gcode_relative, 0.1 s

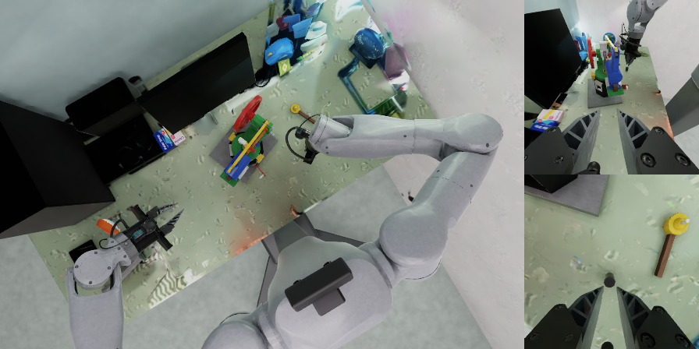R 292 -212 61, 7 2 -100, 60 -80 2, 17. L 313 232 248, 17 -80 -58, -98 -21 1, 22. Camera 247 5 1154, 4 -2 -100, -50 -87 0

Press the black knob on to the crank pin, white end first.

T1 G91 G1 X3.1 Y2.4 Z0.8 A0.6 B-0.4 C-2.4 S15.7
T2 G91 G1 X0.0 Y0.0 Z0.0 A0.0 B0.0 C0.0 S22.0
